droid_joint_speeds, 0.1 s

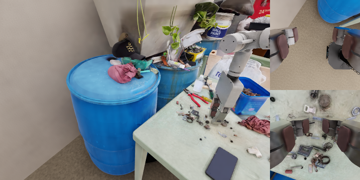R joints 23 68 132 61 127 -71 -54, 584 -460 11, 0 -3 -100, -96 27 -1, 42. L joints -80 22 18 -103 55 -124 136, 267 511 272, 30 -2 -96, 0 -100 2, 102. Torso joints 24. Base. Camera 56 -1 578, 83 0 -56, 0 -100 0

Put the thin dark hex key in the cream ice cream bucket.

[-0.01, 0.00, 0.05, -0.11, 0.00, -0.02, -0.03, 0.25, 0.00, 0.00, 0.00, 0.00, 0.00, 0.00, 0.00, 0.00, 0.000, 0.000, 0.000, -0.02]
